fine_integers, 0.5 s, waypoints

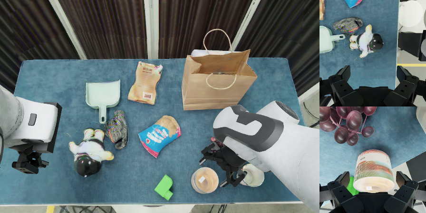R 302 -195 65, -39 42 -82, -73 -69 -1, 85. L 330 248 317, 0 0 -100, -100 0 0, 85. Camera 213 -29 866, 38 2 -93, 3 -100 -1
30179,-19536,6544,-25595,11014,7958,8500,33027,24768,31650,-22204,22219,97,8495

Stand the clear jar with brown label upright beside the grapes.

31418,-21463,14567,-25521,11254,7988,8500,33025,24767,31647,-22204,22220,98,8493
